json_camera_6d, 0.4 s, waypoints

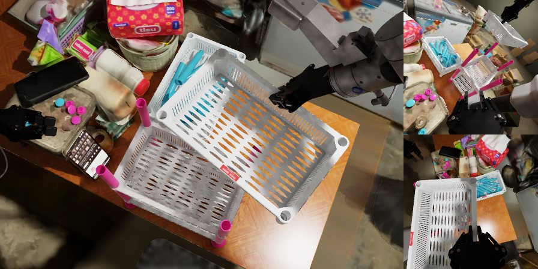R 130 -66 650, -44 12 89, 64 -66 40, 12. L -292 -16 735, 88 9 47, 35 55 -76, 27. Camera 1018, 0 -34 -94
{"right": {"position": [0.130, -0.066, 0.650], "rotation": [-0.631, -0.746, -0.211, 0.642, -0.655, 0.398], "gripper": 0.012}, "left": {"position": [-0.292, -0.016, 0.735], "rotation": [0.323, -0.832, -0.451, 0.348, 0.548, -0.761], "gripper": 0.027}}

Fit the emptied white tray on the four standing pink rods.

{"right": {"position": [-0.008, -0.044, 0.666], "rotation": [-0.801, -0.537, -0.265, 0.390, -0.803, 0.450], "gripper": 0.000}, "left": {"position": [-0.292, -0.016, 0.735], "rotation": [0.324, -0.832, -0.450, 0.348, 0.548, -0.761], "gripper": 0.027}}
